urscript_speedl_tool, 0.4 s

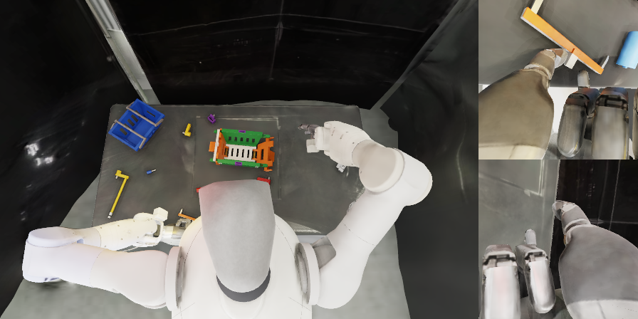R 259 1049 477, -66 64 39, -66 -74 9, 42, tips -52 -68 200, -48 -120 200, -25 -77 96, -5 -80 91, 13 -87 82. L -196 1189 123, 43 68 59, 88 -16 -45, 28, tips -45 77 195, -45 115 196, -25 77 98, -4 79 93, 14 85 83. Camera 1210, 0 95 32, 100 0 0

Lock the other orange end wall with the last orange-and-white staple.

speedl(in_tool([0.000, 0.000, 0.000, 0.00, 0.00, 0.00]), a=5) # right
rq_move(135) # right
set_thumb([0.000, 0.000, 0.000]) # right
set_index([0.000, 0.000, 0.000]) # right
set_middle([0.000, 0.000, 0.000]) # right
set_ring([0.000, 0.000, 0.000]) # right
set_little([0.000, 0.000, 0.000]) # right
speedl(in_tool([-0.001, 0.002, 0.006, 0.00, 0.00, 0.00]), a=5) # left
rq_move(182) # left
set_thumb([0.000, 0.000, 0.000]) # left
set_index([0.000, 0.000, 0.000]) # left
set_middle([0.000, 0.000, 0.000]) # left
set_ring([0.000, 0.000, 0.000]) # left
set_little([0.000, 0.000, 0.000]) # left
